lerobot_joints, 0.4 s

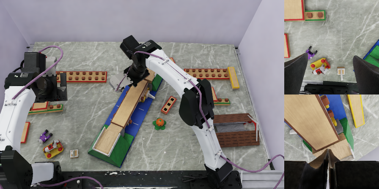R joints 38 131 127 -74 -5 -94, 410 -9 136, 14 22 -97, 71 65 25, 0. L joints 0 73 68 -59 -1 -3, 279 312 189, 47 1 -88, 7 -100 2, 78. Camera -189 9 974, 52 -4 -85, -2 -100 3
{"right_j1.pos": 37.8, "right_j2.pos": 131.1, "right_j3.pos": 127.4, "right_j4.pos": -73.5, "right_j5.pos": -5.1, "right_j6.pos": -94.1, "right_grip.pos": 0, "left_j1.pos": 0.1, "left_j2.pos": 72.7, "left_j3.pos": 67.6, "left_j4.pos": -59.2, "left_j5.pos": -0.6, "left_j6.pos": -3.3, "left_grip.pos": 90}

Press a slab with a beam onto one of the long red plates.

{"right_j1.pos": 37.9, "right_j2.pos": 134.3, "right_j3.pos": 129.1, "right_j4.pos": -76.5, "right_j5.pos": -5.3, "right_j6.pos": -94.0, "right_grip.pos": 0, "left_j1.pos": 0.1, "left_j2.pos": 72.7, "left_j3.pos": 67.6, "left_j4.pos": -59.2, "left_j5.pos": -0.6, "left_j6.pos": -3.3, "left_grip.pos": 90}
